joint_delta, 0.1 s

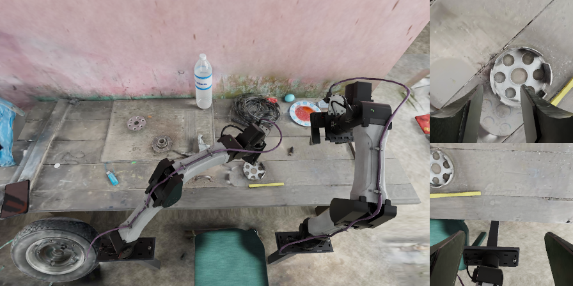R joints -11 86 109 -87 -6 -10, 275 -381 301, 44 1 -90, 2 -100 -1, 87. L joints -57 138 127 -38 -7 -11, 338 -160 105, 46 -49 -74, -70 -71 4, 42. Camera -160 27 977, 54 -3 -84, -4 -100 1

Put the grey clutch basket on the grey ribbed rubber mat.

L502517495486478502499
